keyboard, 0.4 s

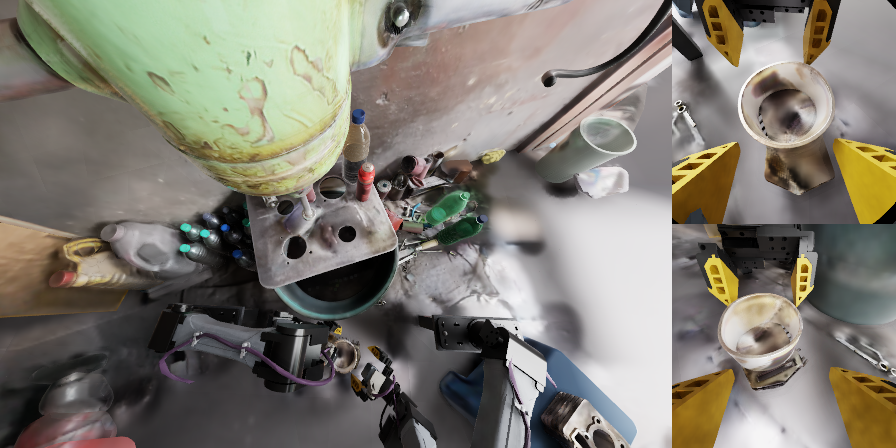R 70 802 -199, -67 52 53, 60 -3 80, 92. L -40 804 -149, 62 67 -40, -54 0 -84, 93. Camera 569, -2 93 37, 100 3 0

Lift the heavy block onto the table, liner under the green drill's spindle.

R> a4 f11 s3 i1 j1 L> d1 f4 e1
